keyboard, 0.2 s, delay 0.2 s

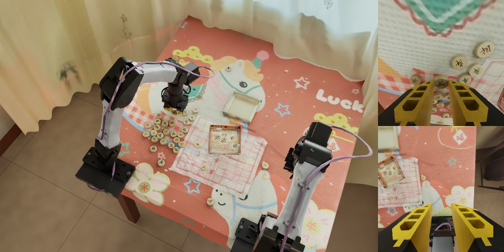R 339 997 453, 15 94 29, 89 0 -45, 34. L -58 1180 790, -4 100 -1, 96 4 -29, 24. Camera 1223, 0 85 52, 100 0 0

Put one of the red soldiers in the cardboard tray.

L> d53 r12 w7 i5 e11 l5 x7
